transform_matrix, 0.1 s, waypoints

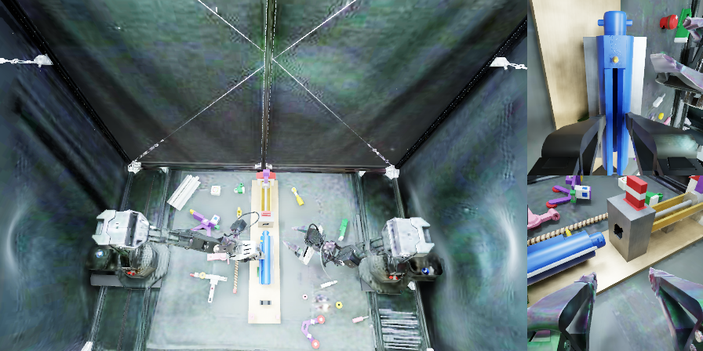R 96 -112 89, 44 82 -36, 89 -46 1, 50. L 15 11 77, 1 -71 -71, 1 -71 71, 21. Camera -208 17 1216, 45 -1 -89, 2 -100 2
right matrix: 0.156 0.885 0.438 0.096 0.326 -0.465 0.823 -0.112 0.932 0.014 -0.361 0.089; gripper: 0.050
left matrix: 1.000 0.011 0.008 0.015 0.013 -0.707 -0.707 0.011 -0.002 0.707 -0.708 0.077; gripper: 0.021

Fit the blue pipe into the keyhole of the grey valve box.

right matrix: 0.158 0.884 0.440 0.096 0.324 -0.467 0.823 -0.112 0.933 0.013 -0.361 0.089; gripper: 0.051
left matrix: 1.000 0.003 0.003 0.029 0.004 -0.707 -0.707 0.011 -0.001 0.707 -0.707 0.079; gripper: 0.000
